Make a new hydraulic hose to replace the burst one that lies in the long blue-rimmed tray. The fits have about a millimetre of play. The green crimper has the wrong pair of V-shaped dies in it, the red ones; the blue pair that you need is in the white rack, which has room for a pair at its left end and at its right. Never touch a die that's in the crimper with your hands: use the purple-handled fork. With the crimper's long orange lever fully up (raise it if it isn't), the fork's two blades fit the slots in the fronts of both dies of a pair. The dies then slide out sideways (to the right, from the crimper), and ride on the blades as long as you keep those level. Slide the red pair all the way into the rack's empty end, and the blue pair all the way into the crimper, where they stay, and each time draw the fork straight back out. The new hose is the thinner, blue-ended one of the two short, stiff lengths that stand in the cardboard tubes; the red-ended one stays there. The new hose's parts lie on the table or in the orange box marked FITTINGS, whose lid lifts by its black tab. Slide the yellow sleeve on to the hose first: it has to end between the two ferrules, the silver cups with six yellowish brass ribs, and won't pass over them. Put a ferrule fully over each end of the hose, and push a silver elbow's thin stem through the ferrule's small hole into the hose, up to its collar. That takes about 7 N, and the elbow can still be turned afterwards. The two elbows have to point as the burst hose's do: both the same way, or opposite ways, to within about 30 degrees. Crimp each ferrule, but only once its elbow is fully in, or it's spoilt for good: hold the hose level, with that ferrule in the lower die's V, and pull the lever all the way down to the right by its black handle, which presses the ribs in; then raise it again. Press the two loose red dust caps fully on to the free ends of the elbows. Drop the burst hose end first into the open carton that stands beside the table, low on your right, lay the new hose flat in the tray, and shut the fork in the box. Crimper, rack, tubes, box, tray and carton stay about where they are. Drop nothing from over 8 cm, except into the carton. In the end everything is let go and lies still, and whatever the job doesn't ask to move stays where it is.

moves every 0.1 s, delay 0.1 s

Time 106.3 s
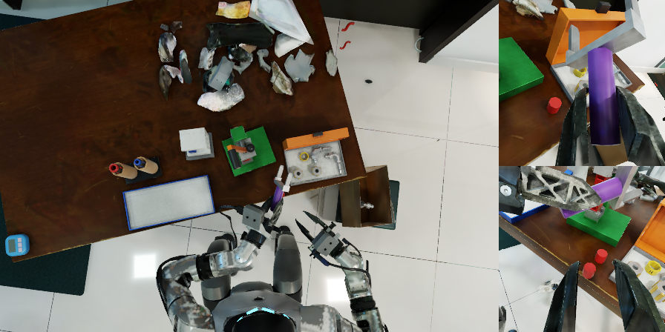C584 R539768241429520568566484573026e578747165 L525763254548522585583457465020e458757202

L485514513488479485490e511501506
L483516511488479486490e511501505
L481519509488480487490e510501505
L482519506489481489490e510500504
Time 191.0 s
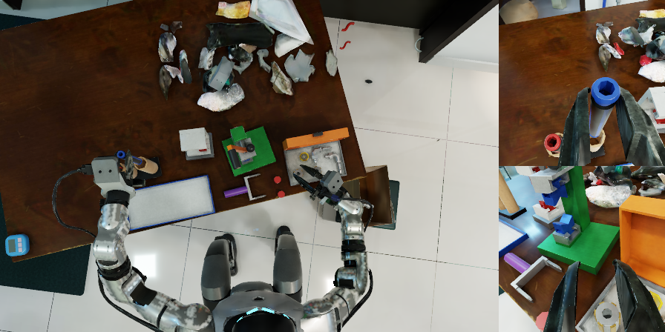C584 R538773272422513561563518576027e571755200 L432726280495541591600500505018e434727201

L512496496499507499490
L512496497499507500490
L511496497500507500490
L510496497500506500490
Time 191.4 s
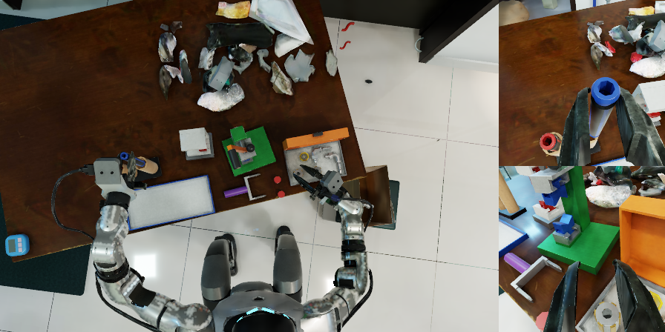C584 R538773272422513561563518576027e571755200 L435725279503542591600500497018e433725201

L507497498500504500490
L506499498500504499490
L507500498499504499490
L507499498500504500490
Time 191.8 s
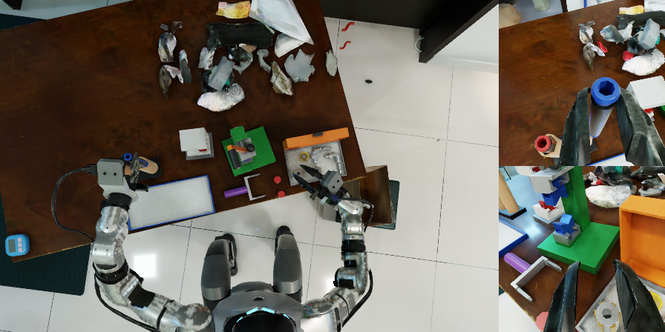C584 R538773272422513561563518576027e571755200 L437724278507542591600500493018e433724200

L507499498500504500490
L506499497500504500490
L505499498500503499490
L504500498500503499490
